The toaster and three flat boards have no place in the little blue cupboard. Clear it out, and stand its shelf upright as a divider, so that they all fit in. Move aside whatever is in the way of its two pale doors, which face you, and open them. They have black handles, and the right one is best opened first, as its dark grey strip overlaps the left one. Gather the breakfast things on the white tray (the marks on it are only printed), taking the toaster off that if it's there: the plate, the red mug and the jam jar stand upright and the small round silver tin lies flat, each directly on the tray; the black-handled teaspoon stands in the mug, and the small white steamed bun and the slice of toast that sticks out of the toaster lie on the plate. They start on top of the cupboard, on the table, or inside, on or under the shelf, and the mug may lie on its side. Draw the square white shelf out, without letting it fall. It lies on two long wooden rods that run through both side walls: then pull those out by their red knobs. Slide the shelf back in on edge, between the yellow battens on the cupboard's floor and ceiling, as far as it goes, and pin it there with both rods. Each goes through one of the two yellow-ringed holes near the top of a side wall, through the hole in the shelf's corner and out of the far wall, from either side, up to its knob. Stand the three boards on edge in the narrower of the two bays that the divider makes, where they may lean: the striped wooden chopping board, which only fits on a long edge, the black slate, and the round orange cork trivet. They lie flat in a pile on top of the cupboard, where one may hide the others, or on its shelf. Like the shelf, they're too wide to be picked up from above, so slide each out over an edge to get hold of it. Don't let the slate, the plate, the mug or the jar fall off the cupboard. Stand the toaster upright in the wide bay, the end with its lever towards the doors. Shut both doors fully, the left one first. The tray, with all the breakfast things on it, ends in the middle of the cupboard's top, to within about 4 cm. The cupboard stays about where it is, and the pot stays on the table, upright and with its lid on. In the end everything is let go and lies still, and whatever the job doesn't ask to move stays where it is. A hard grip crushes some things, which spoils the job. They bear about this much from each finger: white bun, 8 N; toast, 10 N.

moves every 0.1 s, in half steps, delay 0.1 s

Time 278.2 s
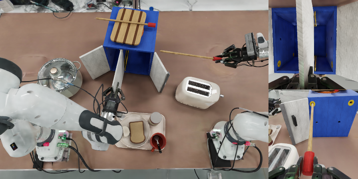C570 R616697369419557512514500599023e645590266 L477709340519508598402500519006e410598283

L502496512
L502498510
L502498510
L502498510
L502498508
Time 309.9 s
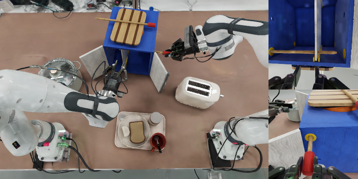C570 R546696378421561511514501599022e633590282 L483692363528500596404499528030e398594282

R484500502
R484500502
R486500502
R490500502
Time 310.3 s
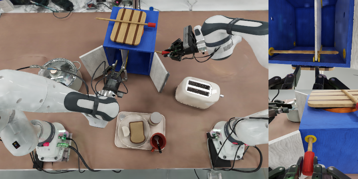C570 R544696378421561511514500599022e633590282 L483692363528500596404499528030e398594282

hold
hold
hold
R504500498
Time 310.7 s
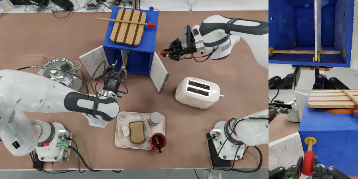C570 R543696379421561511514500599022e632590283 L483692363528500596404499528030e398594282

R504500498
R504500498
R504500498
R504500498
R504500498
R504500498
R504500498
R504500498
R504500498
R504500498
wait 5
R500500500
R498500502500496502490
hold
hold
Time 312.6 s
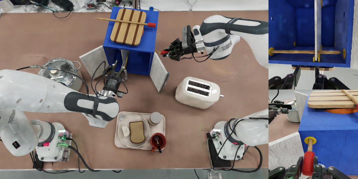C570 R544696379421560511514501599022e633590283 L483692363528500596404499528030e398594282

hold
R496502502
R496502502
R496502502
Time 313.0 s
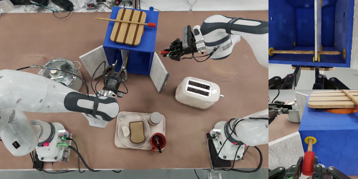C570 R544696379421560510513501599022e633590283 L483692363528500596404499528030e398594282

R496502502
R496500502
R494500502
R494500502
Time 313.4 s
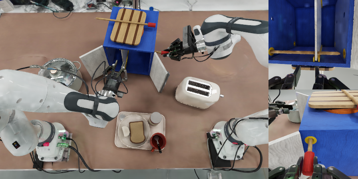C570 R544697379420560510513501599022e633590283 L483692363528500596404499528030e398594282

R496500502
hold
hold
hold
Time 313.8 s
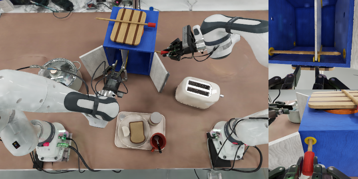C570 R543697379420559509512501599022e632590284 L483692363528500596404499528030e398594282

hold
R494500500
R490500502
R486500502
R482500502
R480500502
R480500502
R480502504
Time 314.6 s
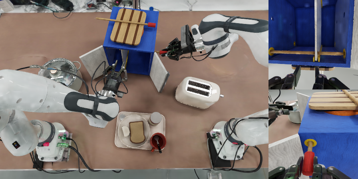C570 R541697379420559509511500599022e632590285 L483692363528500596404499528030e398594282

R478502504
R478502504
R474500502
R470500502
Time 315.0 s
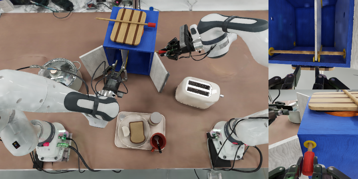C570 R540697380420560509511500599022e631591286 L483692363528500596404499528030e398594282

R466500504
R462500504
R458500504
R460500506
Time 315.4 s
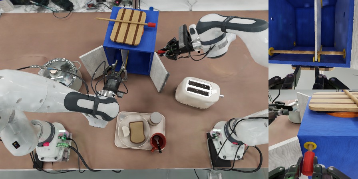C570 R538697380420560509510499599022e631591286 L483692363528500596404499528030e398594282

R464500506498506502490
R474500504498506502490
R478500504498506502490
R482500502498506502490
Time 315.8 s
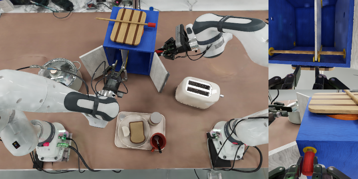C570 R535697380420560508510500599023e630591288 L483692363528500596404499528030e398594282

R484500502498506502490
R484500502498506502490
R484500502498506502490
R488500502
